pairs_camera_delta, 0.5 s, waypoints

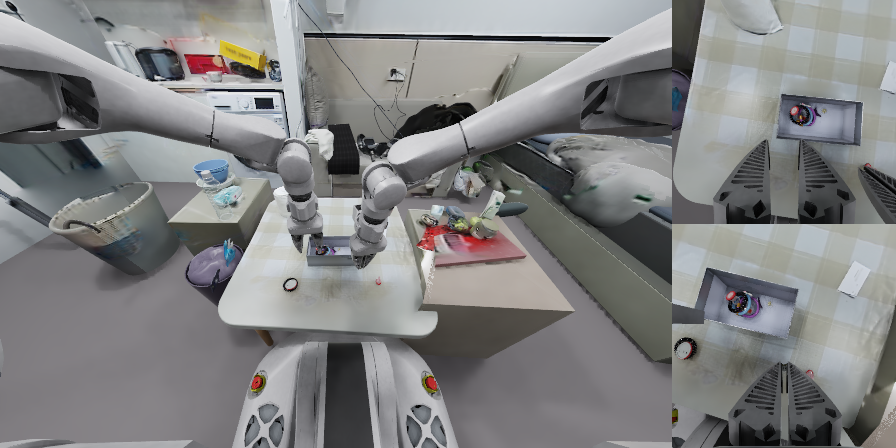R 84 139 641, -4 66 75, 97 -16 19, 8. L -91 84 655, -1 66 75, 99 -7 8, 54. Base. Camera 603, 0 -75 -66

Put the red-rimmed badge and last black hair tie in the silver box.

R: position x=+1 y=-18 z=-20 rotation rx=-0.1 ry=+0.6 rz=-0.4 grip=-4 | L: position x=-27 y=+31 z=-33 rotation rx=+0.2 ry=-6.9 rz=-6.1 | base forward=-1 left=+0 turn_left=+0.0
